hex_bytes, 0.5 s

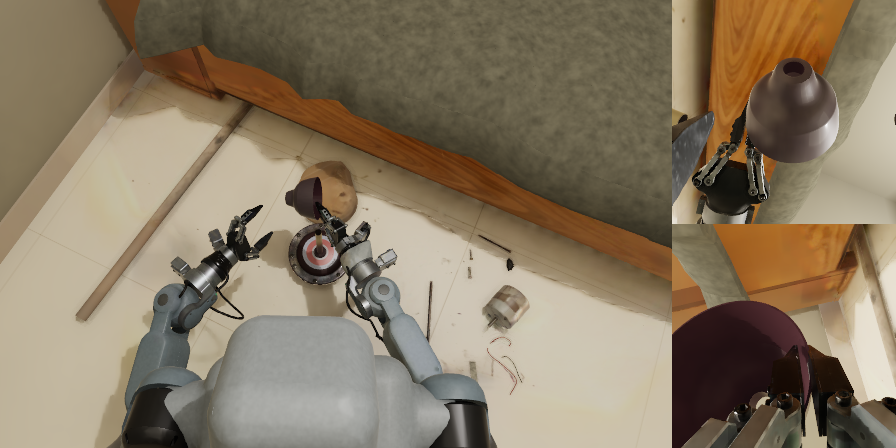R -44 1171 467, -53 11 84, -6 98 -17, 6. L -166 1114 409, 62 19 76, -13 -93 34, 101. Camera 1484, 0 94 33, 100 0 0

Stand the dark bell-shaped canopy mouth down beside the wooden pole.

7F28027FC800800800FFF8078037FE7FE80480B000
